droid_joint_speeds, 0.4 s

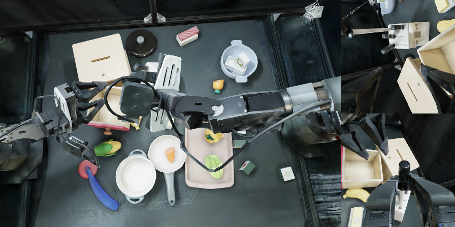R joints 2 4 12 -66 41 47, 97 49 260, 55 68 -48, 80 -29 52, 14. L joints -2 -25 63 103 29 -35, 102 142 181, 46 -78 -43, -29 33 -90, 60. Camera -97 -12 714, 24 -3 -97, -9 -100 1

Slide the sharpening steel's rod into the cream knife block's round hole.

[-0.01, -0.01, 0.05, -0.05, -0.02, 0.06, 1.00, 0.00, 0.00, 0.00, 0.00, 0.00, 0.00, 0.01]
